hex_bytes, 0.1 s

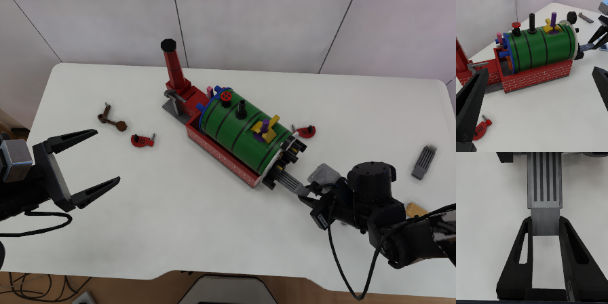R 178 651 174, -51 73 46, 67 -1 75, 25. L -213 454 182, 84 14 52, 53 1 -85, 97. Camera 729, 0 92 39, 100 0 0

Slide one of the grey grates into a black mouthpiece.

81280181280380D7FAC75800800800800800800010
